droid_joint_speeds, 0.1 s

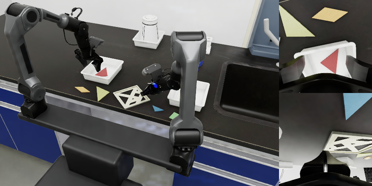R joints 24 112 -41 -60 -33 27, 324 -61 44, 36 65 -67, -87 49 0, 0. L joints -12 94 -57 2 47 -2, 317 240 104, 18 -3 -98, 20 98 1, 83. Camera -515 -365 730, 72 30 -62, 39 -92 0

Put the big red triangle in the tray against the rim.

[0.00, 0.00, 0.00, 0.00, 0.00, 0.00, 1.00, 0.04, 0.51, -0.47, -0.01, 0.14, -0.01, 0.03]
